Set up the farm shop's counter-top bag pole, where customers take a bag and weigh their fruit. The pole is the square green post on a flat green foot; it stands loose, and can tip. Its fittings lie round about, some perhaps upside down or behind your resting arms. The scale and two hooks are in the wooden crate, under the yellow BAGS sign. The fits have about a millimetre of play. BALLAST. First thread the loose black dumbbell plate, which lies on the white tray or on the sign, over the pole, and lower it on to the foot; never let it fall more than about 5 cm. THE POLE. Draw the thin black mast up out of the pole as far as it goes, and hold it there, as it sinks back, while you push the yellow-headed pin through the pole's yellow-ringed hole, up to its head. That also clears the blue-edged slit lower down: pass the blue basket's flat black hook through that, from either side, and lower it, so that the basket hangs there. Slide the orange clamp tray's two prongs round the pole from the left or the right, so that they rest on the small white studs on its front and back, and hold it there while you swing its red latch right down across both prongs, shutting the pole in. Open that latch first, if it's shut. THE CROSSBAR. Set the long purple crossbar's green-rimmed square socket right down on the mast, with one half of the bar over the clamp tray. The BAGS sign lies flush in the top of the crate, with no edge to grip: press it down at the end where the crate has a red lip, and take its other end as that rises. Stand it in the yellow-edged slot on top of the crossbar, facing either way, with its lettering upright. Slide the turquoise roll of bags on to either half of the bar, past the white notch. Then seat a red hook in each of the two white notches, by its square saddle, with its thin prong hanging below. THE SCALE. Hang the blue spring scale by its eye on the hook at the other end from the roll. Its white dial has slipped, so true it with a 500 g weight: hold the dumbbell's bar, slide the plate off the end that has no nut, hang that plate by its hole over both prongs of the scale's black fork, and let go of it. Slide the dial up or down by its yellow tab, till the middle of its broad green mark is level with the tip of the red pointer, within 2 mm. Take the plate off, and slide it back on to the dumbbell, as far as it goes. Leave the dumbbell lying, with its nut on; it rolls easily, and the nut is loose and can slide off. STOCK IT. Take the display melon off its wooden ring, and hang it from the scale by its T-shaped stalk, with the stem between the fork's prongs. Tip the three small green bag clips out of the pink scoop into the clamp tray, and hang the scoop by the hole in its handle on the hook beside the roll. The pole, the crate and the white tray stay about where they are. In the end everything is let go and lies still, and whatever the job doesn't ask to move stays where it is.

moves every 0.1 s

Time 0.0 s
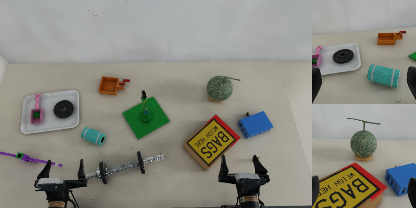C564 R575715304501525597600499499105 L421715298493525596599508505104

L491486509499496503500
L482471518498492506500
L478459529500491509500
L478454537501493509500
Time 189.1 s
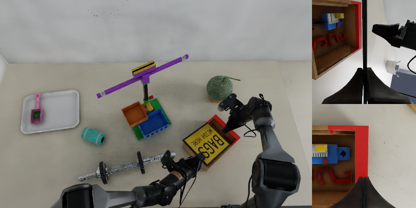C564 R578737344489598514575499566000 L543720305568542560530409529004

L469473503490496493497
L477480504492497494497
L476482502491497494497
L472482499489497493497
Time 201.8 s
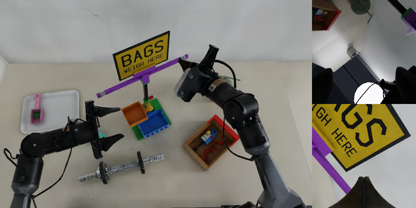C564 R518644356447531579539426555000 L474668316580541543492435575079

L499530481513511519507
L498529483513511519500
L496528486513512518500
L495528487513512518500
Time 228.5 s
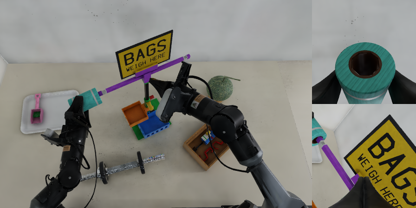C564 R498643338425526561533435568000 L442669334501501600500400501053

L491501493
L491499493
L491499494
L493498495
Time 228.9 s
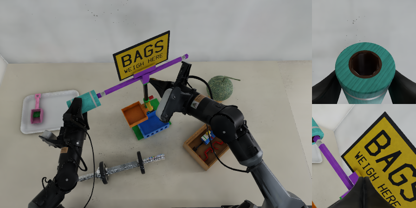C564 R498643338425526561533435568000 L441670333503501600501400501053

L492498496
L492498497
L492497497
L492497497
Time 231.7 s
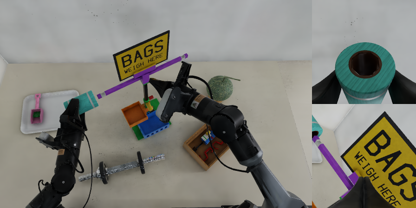C564 R498643338425526561533435568000 L440668331502500600500400500053

hold
hold
L503501501
L506501502
L505501502
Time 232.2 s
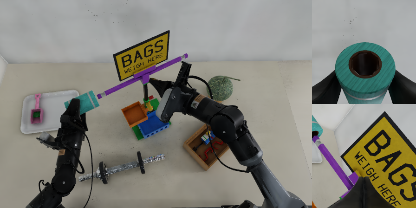C564 R498643338425526561533435568000 L441667331502499600500400499053

L503502503
L502503503
L504503504
L506503505
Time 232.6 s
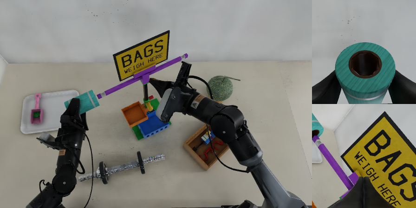C564 R498643338425526561533435568000 L441666331502499600499400499053

L506503505
L507503506
L508503506
L509504506
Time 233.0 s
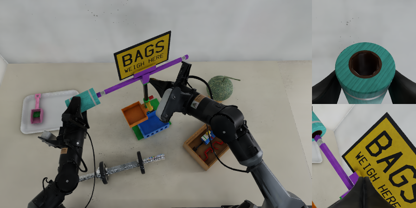C564 R498643338425526561533435568000 L442665332500498600499400498053

L509506504
L510507503
L510507503498502500490
L510507503498503500490
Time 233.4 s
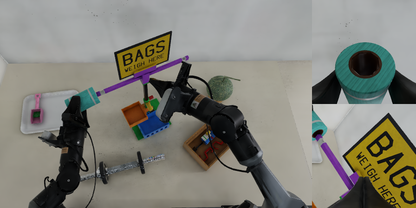C564 R498643338425526561533435568000 L441665333498497600499400497053

L510507503497503500490
L509506502498503501490
L508505502498503501490
L500500500500500500490
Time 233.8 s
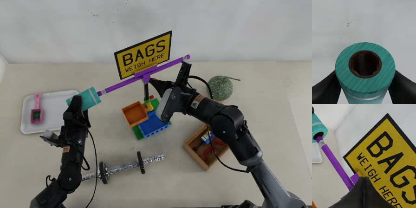C564 R498643338425526561533435568000 L442666333498498600498400498053

L500500500
hold
hold
hold
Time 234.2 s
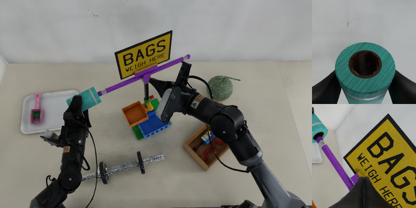C564 R498643338425526561533435568000 L442666333499498600498400498053

hold
L496502498500500501490
L494503497499501502490
L493504496
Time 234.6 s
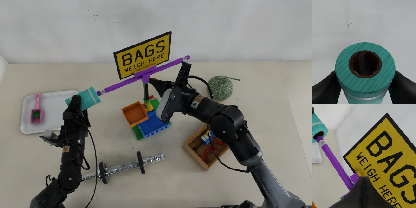C564 R498643338425526561533435568000 L441667333498499600498400499053

L494507495499502503490
L494507493499503503490
L494506493499503503490
L493502494
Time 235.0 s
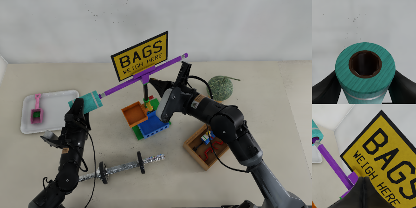C564 R498643338425526561533435568000 L443670332504502600500400502053

L490498495
L488497496502497501490
L488497497502497501490
L488498497502497501490
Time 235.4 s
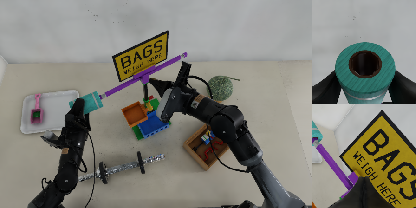C564 R498643338425526561533435568000 L443670332505502600501400502053

L488498497501497500490
L490498497501497500490
L494498498
L495498499
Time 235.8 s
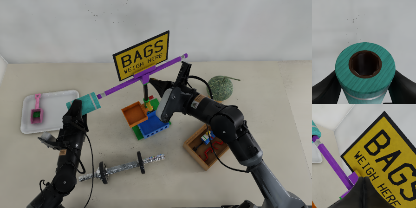C564 R498643338425526561533435568000 L441670331504501600503400501053

L496498500
L497498500
L497498500
L499498500
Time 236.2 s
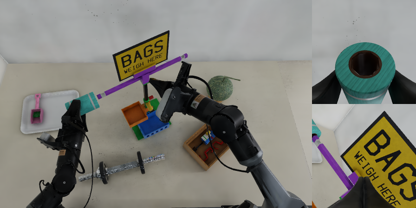C564 R498643338425526561533435568000 L440670331502501600502400501053

L500498500
hold
hold
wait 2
L501497500500499498490
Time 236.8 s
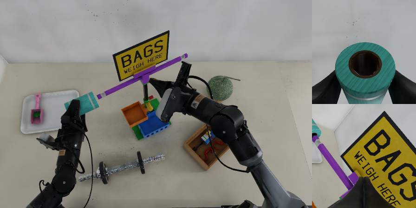C564 R498643338425526561533435568000 L440669331502501600502400501053

L501495499500499497490
L501496499
hold
hold
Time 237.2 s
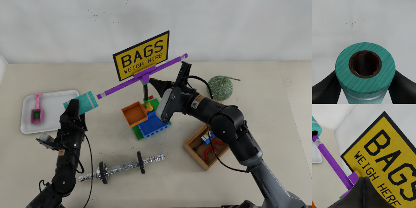C564 R498643338425526561533435568000 L440668331500501600499400501053

hold
hold
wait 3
L503500502
L505500503
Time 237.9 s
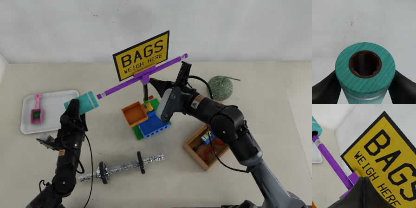C564 R498643338425526561533435568000 L440668331501500600499400500053

L505501503
L504502503
L505502504
L507502505
